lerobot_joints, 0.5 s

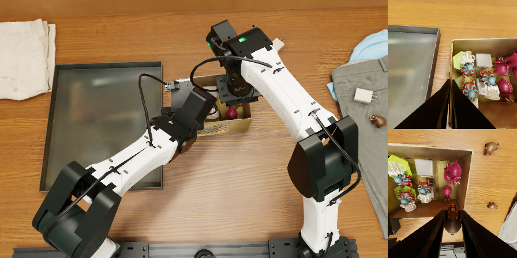R joints 26 121 110 -80 7 20, 371 -89 137, 5 -11 -99, 11 -99 11, 29. L joints -38 99 59 -18 -26 -33, 370 60 91, 65 5 -76, 6 -100 -1, 5. Camera 17 29 898, 34 0 -94, -2 -100 -1
{"right_j1.pos": 25.9, "right_j2.pos": 121.0, "right_j3.pos": 110.3, "right_j4.pos": -80.0, "right_j5.pos": 6.6, "right_j6.pos": 19.8, "right_grip.pos": 31, "left_j1.pos": -37.7, "left_j2.pos": 98.9, "left_j3.pos": 59.3, "left_j4.pos": -17.7, "left_j5.pos": -26.1, "left_j6.pos": -33.1, "left_grip.pos": 5}

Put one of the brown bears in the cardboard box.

{"right_j1.pos": 26.6, "right_j2.pos": 124.1, "right_j3.pos": 103.0, "right_j4.pos": -72.2, "right_j5.pos": 8.9, "right_j6.pos": 23.7, "right_grip.pos": 1, "left_j1.pos": -37.7, "left_j2.pos": 98.9, "left_j3.pos": 59.3, "left_j4.pos": -17.7, "left_j5.pos": -26.1, "left_j6.pos": -33.1, "left_grip.pos": 0}
